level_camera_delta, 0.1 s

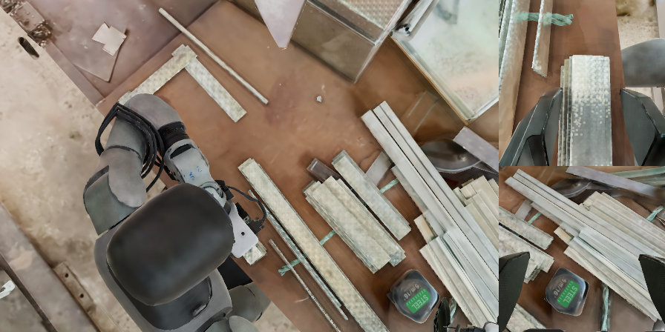R 336 869 -81, 24 60 76, 94 4 -33, 82. L -10 1060 27, 41 74 -52, -78 0 -62, 44. Camera 1090, 0 99 17, 100 0 0

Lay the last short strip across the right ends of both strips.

R500500500500500500501 L500500500500500500474
